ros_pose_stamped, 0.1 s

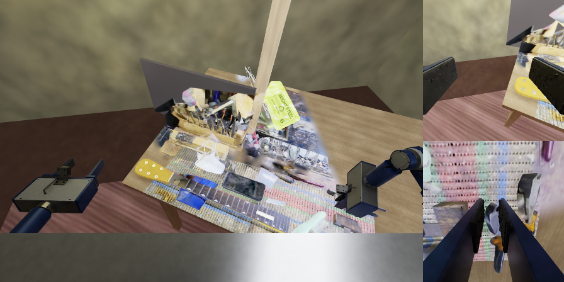R 384 -477 35, 1 0 -100, 91 -41 1, 16. L 444 392 210, 92 -1 -38, -1 -100 -2, 86. Base. Camera 116 -1 761, 61 0 -79, 0 -100 0
right_pose: {position: {x: 0.3835, y: -0.4775, z: 0.0350}, orientation: {x: 0.840, y: 0.543, z: 0.003, w: 0.003}}
right_gripper: {position: 0.0162}
left_pose: {position: {x: 0.4440, y: 0.3924, z: 0.2103}, orientation: {x: -0.831, y: 0.012, z: -0.556, w: 0.005}}
left_gripper: {position: 0.0860}
base: {forward: 0.0000, left: 0.0000, turn_left: 0.000}

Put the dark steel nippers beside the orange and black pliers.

right_pose: {position: {x: 0.3823, y: -0.4772, z: 0.0242}, orientation: {x: 0.840, y: 0.543, z: 0.001, w: 0.001}}
right_gripper: {position: 0.0000}
left_pose: {position: {x: 0.4440, y: 0.3924, z: 0.2104}, orientation: {x: -0.831, y: 0.012, z: -0.556, w: 0.005}}
